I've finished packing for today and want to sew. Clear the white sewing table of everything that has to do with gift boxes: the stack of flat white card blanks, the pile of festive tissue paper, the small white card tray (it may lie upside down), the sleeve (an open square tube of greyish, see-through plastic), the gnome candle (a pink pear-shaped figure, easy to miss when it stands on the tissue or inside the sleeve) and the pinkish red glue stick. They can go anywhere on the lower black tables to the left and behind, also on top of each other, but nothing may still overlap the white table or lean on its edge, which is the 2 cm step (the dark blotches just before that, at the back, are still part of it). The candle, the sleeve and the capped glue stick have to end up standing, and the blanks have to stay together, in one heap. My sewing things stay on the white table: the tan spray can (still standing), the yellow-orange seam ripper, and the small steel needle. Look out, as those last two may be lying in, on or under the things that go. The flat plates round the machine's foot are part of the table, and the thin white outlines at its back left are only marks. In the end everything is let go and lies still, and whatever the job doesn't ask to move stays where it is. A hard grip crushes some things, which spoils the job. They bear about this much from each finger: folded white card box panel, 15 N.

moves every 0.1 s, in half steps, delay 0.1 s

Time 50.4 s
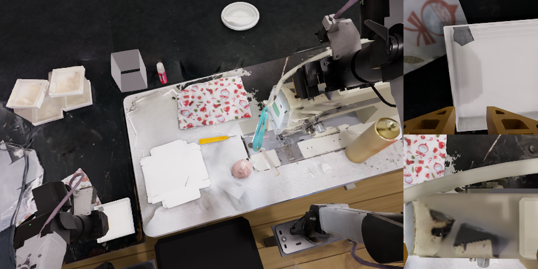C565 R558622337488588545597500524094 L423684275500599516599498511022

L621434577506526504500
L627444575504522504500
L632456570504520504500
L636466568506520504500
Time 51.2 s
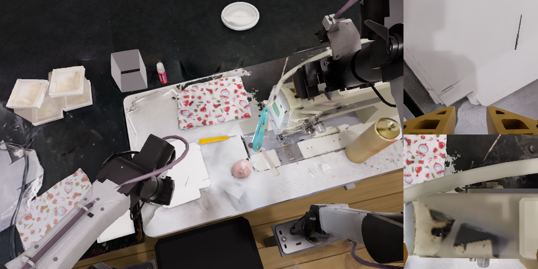C565 R558622337488588545597500524094 L469678293506599514596499471022

L565484542510510501500
L544484535510506501500
L522482527510502501500
L513482523510500501500
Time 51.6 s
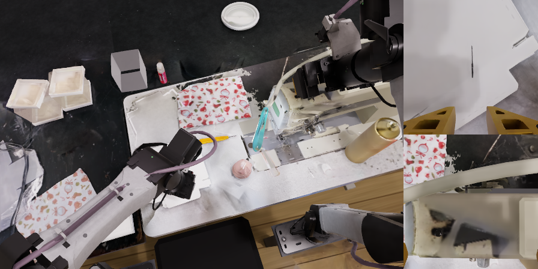C565 R558622337488588545597500524094 L476679295506599514594499467022

L507482524508498502500
L507482524508498502500
L507482522508498502500
L505482520508498502500
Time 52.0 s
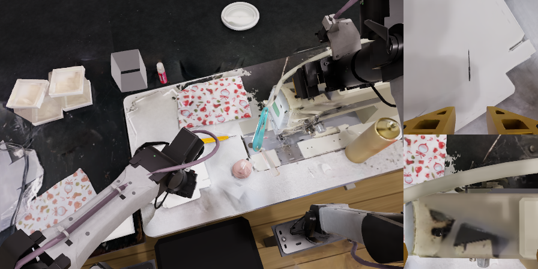C565 R558622337488588545597500524094 L476678297506599515594499467022

L503486514506500502500
L498494508
hold
hold
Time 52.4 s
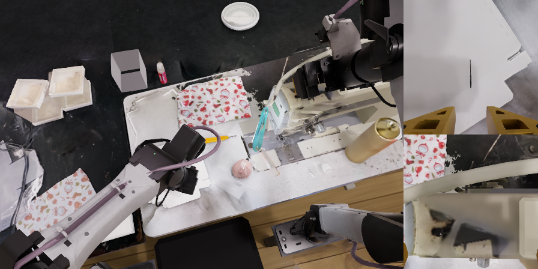C565 R558622337488588545597500525094 L477676298506598518595500468022

hold
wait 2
L500518504500500500495
L505536510500500500495
L505558514
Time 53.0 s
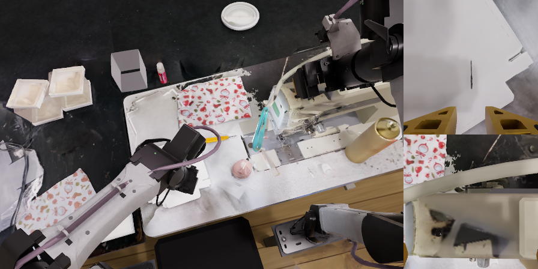C565 R558622337488588545597500525094 L478678301507598519595500468017

L498576508
L492578496494502504500
L487568489494502504500
L487552487494502502500
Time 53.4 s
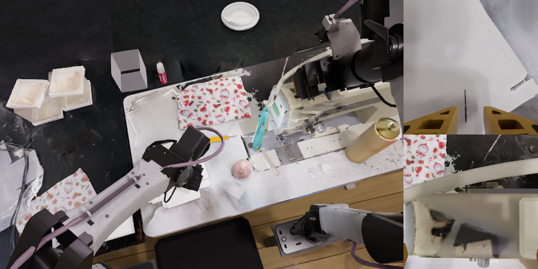C565 R558622337488588545597500525094 L480687303507598520594500467017

L487544487
L487534487
L485526485
L487520487
